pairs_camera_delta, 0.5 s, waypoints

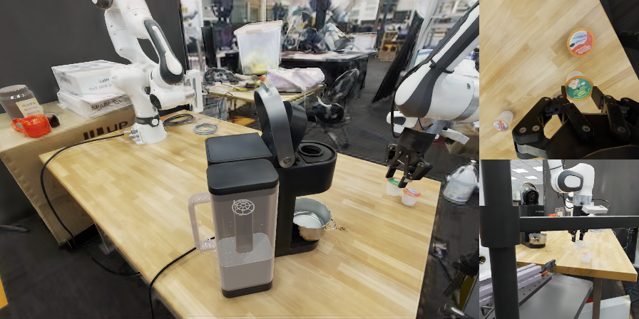R 485 63 716, -8 88 47, 18 48 -86, 49. Camera 527, -3 -87 -50

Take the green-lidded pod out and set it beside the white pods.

position x=+1 y=+3 z=-2 rotation rx=-0.3 ry=+0.1 rz=+0.1 grip=-39
